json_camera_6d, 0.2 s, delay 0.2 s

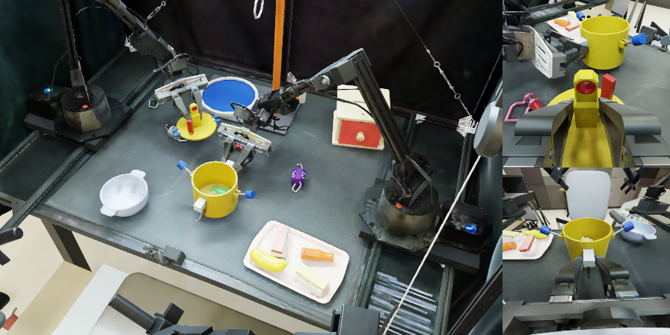R -59 4 1186, -46 79 -40, -89 -36 30, 20. L -156 -138 1268, 43 86 -28, -89 35 -29, 24. Camera 948, 0 -68 -74
{"right": {"position": [-0.059, 0.004, 1.186], "rotation": [-0.093, -0.494, -0.865, -0.885, -0.356, 0.299], "gripper": 0.020}, "left": {"position": [-0.156, -0.138, 1.268], "rotation": [0.151, -0.368, -0.918, -0.892, 0.350, -0.287], "gripper": 0.024}}

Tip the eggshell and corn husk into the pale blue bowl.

{"right": {"position": [-0.082, -0.041, 1.149], "rotation": [-0.056, -0.433, -0.900, -0.845, -0.460, 0.274], "gripper": 0.000}, "left": {"position": [-0.158, -0.134, 1.272], "rotation": [0.178, -0.374, -0.910, -0.888, 0.337, -0.312], "gripper": 0.000}}
